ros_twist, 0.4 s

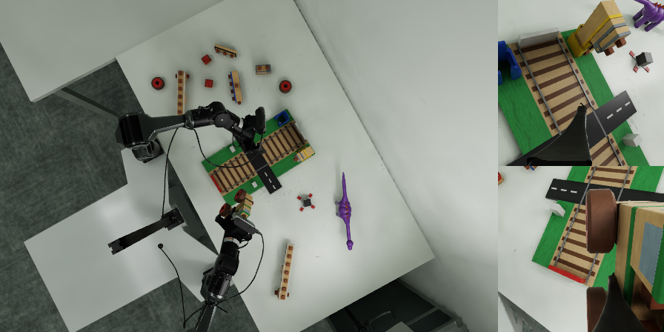R 203 -94 186, 41 50 -76, 44 -84 -31, 31. L 403 92 196, 42 -57 -71, -41 -81 41, 75. Camera 294 -5 1331, 2 4 -100, 88 -47 0

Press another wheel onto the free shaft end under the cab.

right_twist: {linear: {x: -0.013, y: -0.005, z: -0.011}, angular: {x: -0.15, y: -0.15, z: 0.19}}
right_gripper: {position: 0.000}
left_twist: {linear: {x: 0.103, y: 0.084, z: -0.050}, angular: {x: 0.20, y: -0.10, z: 0.13}}
left_gripper: {position: 0.076}
